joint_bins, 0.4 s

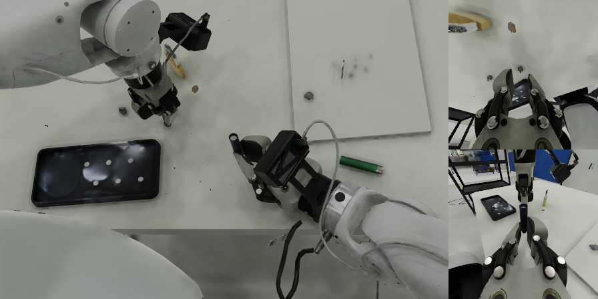R joints -61 -48 15 -74 -56 -15 -40, 398 -52 68, 48 88 0, 88 -48 0, 12. L joints 15 -77 9 -57 3 12 -68, 478 87 39, 1 0 -100, -57 -82 0, 28. Camera 3 -215 860, 44 21 -87, 12 -98 -17

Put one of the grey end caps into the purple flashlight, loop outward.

128 128 128 128 128 128 128 0 132 126 129 134 128 128 131 14
